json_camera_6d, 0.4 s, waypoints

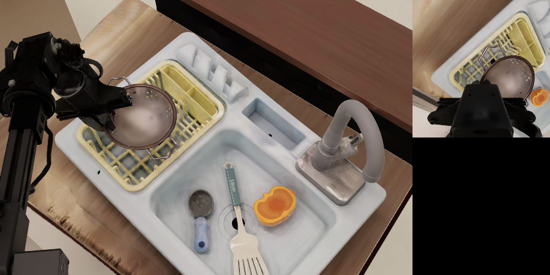R -135 -24 689, 25 41 88, 96 -19 -19, 7. Camera 746, 0 -44 -90
{"arm": {"position": [-0.135, -0.024, 0.689], "rotation": [-0.089, -0.894, 0.440, 0.964, -0.188, -0.187], "gripper": 0.007}}

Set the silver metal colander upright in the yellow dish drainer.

{"arm": {"position": [-0.138, -0.017, 0.701], "rotation": [-0.089, -0.894, 0.440, 0.964, -0.189, -0.189], "gripper": 0.000}}
